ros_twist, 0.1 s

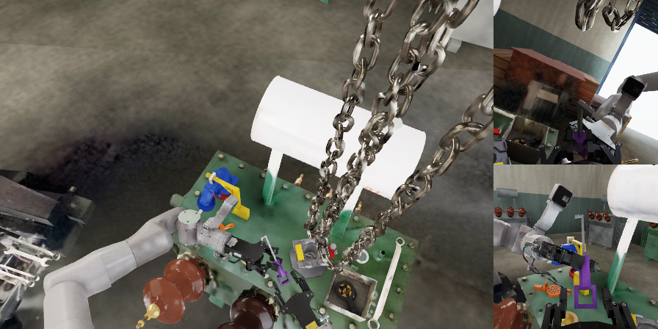R 374 -2 194, 59 81 6, 80 -59 7, 46. L 398 39 225, 1 -99 14, -89 5 45, 15. Camera 149 0 1107, 47 22 -86, 43 -90 0

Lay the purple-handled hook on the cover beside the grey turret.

right_twist: {linear: {x: -0.003, y: -0.001, z: -0.004}, angular: {x: 0.00, y: 0.00, z: 0.00}}
right_gripper: {position: 0.046}
left_twist: {linear: {x: 0.000, y: 0.000, z: 0.000}, angular: {x: 0.00, y: 0.00, z: 0.00}}
left_gripper: {position: 0.000}
